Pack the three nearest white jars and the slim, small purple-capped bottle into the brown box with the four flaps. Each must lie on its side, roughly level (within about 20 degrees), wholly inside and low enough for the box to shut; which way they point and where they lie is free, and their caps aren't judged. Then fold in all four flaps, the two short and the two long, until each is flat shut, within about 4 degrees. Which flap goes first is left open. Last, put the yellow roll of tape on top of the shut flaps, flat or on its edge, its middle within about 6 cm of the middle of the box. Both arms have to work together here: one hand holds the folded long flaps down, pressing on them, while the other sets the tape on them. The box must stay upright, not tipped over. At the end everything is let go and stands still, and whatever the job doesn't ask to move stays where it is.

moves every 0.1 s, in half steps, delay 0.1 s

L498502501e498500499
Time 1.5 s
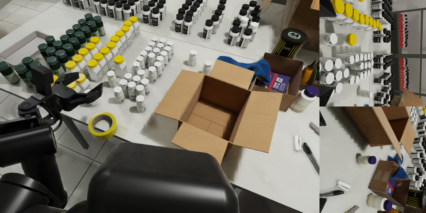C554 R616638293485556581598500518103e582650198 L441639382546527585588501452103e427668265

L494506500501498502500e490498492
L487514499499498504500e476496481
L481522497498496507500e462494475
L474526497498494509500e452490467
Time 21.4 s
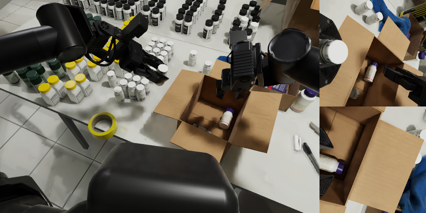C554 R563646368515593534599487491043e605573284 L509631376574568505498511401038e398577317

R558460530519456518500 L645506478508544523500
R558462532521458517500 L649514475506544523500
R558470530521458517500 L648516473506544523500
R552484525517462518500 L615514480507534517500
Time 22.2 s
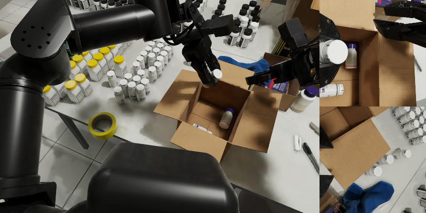C554 R583637379473581552590502544043e617580269 L549632370553583482452512413038e445571330

R546506525517458516500 L501504502
R563528520517456516500 L499504502
R555538519517458516500 L498504501
R536560509516458514500 L500504500
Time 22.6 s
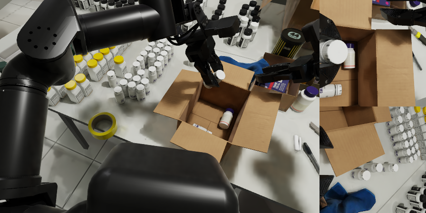C554 R590636384448569550572503570043e618586268 L550632370552583482452512413038e448571330

R519574503516458514500
R509572495509468510500 Le497512505
R507558496506480507500 Le495514505
R502526499503490503500e483534523 L503498497
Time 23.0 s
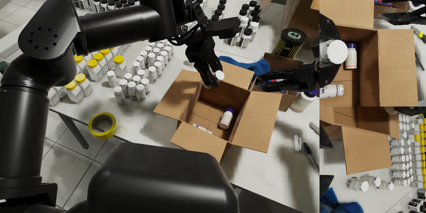C554 R594647385430559541550500586043e614596276 L550633370552584483452512413038e448572330

R502514499
hold
hold
hold
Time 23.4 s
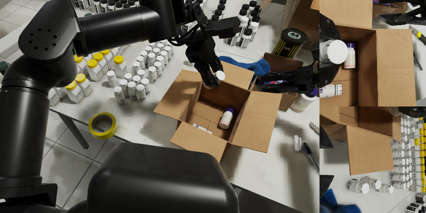C554 R594649385429558540548500588043e612600279 L550633370552583482452512413038e448572330

hold
hold
hold
hold
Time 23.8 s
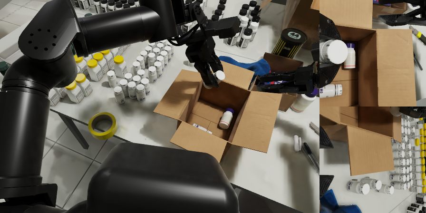C554 R594649384428558539548500588043e612600279 L550632370552583482452512413038e447573330

L500520500507498504508
L499542502517496508500
L496582501529494517500
L495608503540492525500
L497624503538494525500
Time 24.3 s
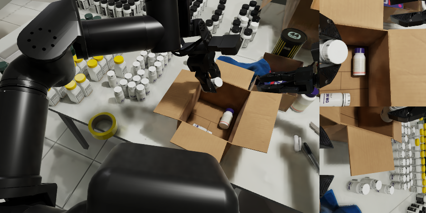C554 R594649384428558539548500588043e612600279 L549644372546589499455522413038e448573330

L502628506533496522500
L501616512521498515500
L508600506509500510500e531564508
L513568511502500501500e519562507
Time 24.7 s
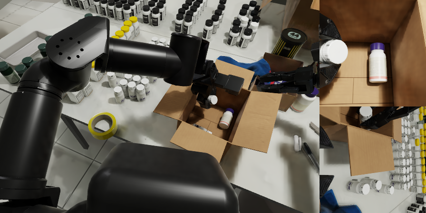C554 R594649384428558539548500588043e612600279 L550665374535592518454533418038e455576330

L523552494
L529532492496502493500
L533524491495504491500
L522518496497502495500
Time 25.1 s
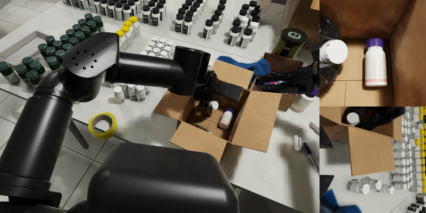C554 R594649384428558539548500588043e612600279 L554675375536591518454534418038e458586331

L514514496497500497500
L507510496e497524503
L503506497e495520503
L501506496
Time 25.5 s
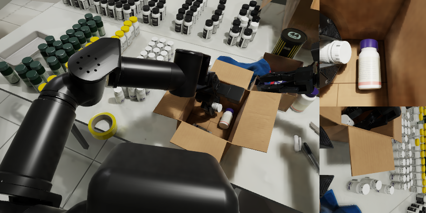C554 R594649384428558539548500588043e612600279 L557677375538591517454535418038e459590331

L499504496
L499504496
L499504498
L499504498
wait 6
L498500501500500500514
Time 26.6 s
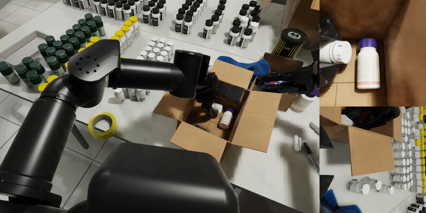C554 R594649384428558539548500588043e612600279 L557677374539591516455534418038e459591331

L498500501500500500506
hold
L502496501
L502496501
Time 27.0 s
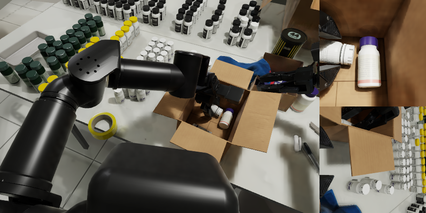C554 R594649384428558539548500588043e612600279 L557678374538591516454534418045e459591331

L501496502
L498480501
L498466501
L494428500501498496500
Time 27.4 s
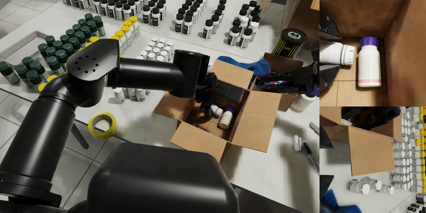C554 R594649384428558539548500588043e612600279 L556676374538591516455534418044e458590331

L489400497498496494500
L482374501497490490500
L478366502496486486500
L450376507497484482500e411462501
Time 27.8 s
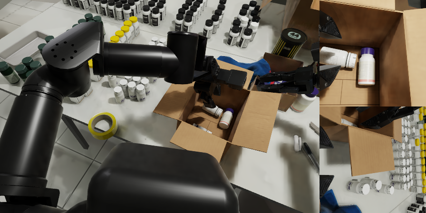C554 R594649384428558539548500588043e612600279 L553658372542590515460533414044e450581331

L425392512494480479500e388476499
L400410514492478477500
L391414519492478479500
L385426518492476479500
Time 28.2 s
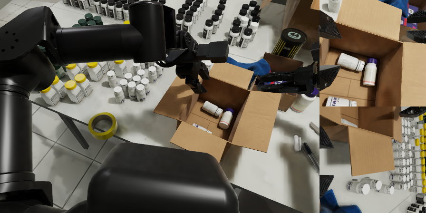C554 R594649384428558539548500588043e612600279 L538638373551584517477532408044e429576330

L383434521494476477500
L381476519492478477500
L377512520492476477500
L374550515489476480500
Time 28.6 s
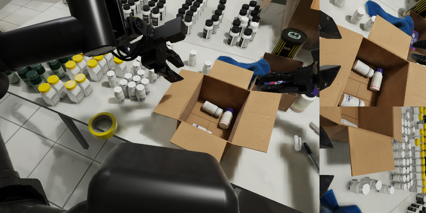C554 R594649384428558539548500588043e612600279 L515629377561576522497530405044e404579322

L373562513489476480500
L373568513488476478500
L371572512488476478500
L369572512489476480500
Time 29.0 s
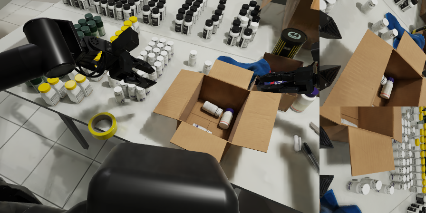C554 R594649384428558539548500588043e612600279 L495637379568568526513523404044e385589310

L369574512487476481500
L369574512487476481500
L367576515489474482500
L369574512489474482500
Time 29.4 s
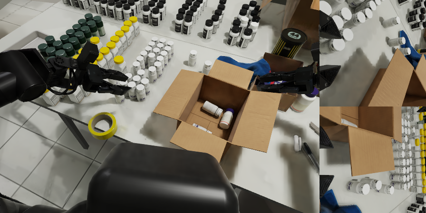C554 R594649384428558539548500588043e612600279 L467650383574558534533512406044e372596292

L372574509487476483500
L402558505488482487500
L431546504492488492500
L469522502497494497500
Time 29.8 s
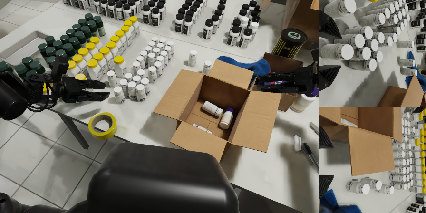C554 R594649384428558539548500588043e612600279 L446661385575552540546502411044e369598283

L485512500
hold
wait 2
L514510505500500500509
L527520509500500500509
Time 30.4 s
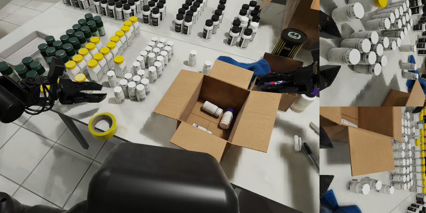C554 R594649384428558539548500588043e612600279 L444663385575552542548501413045e369599283

L551536520499502498507
L565546526
L564544524
L555536520
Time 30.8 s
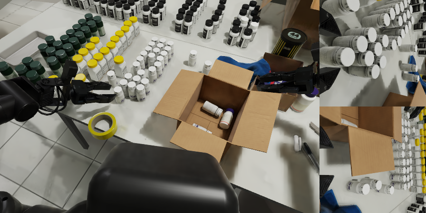C554 R594649384428558539548500588043e612600279 L453669390575551542548500413052e372601291

L535522515
L525516508
L510508506
L505504503
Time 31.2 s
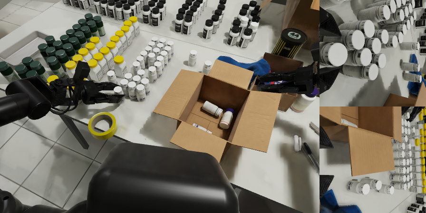C554 R594649384428558539548500588043e612600279 L459673392575551541548500412052e375603297

hold
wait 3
L500502500500500500494
L499502498500500500494
L499502498500500500488
